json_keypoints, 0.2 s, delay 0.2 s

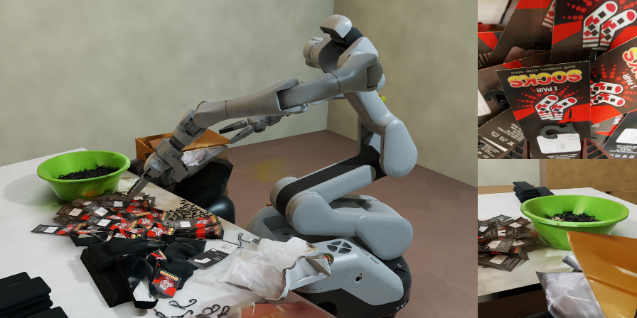R 345 -256 170, 94 1 -35, 1 -100 1, 119. L 782 1 84, 64 -20 -74, 31 95 1, 40. Camera 1026 1745 842, -32 -88 -34, -94 34 0
{"right": {"points": [233.0, -257.1, 211.7, 344.6, -186.4, 169.4, 346.4, -325.4, 170.3]}, "left": {"points": [704.8, 25.4, 172.6, 791.1, 30.0, 84.1, 772.7, -27.3, 83.7]}}

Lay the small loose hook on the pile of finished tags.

{"left": {"points": [675.7, 36.5, 223.2, 762.0, 41.5, 134.6, 743.7, -16.8, 134.5]}}
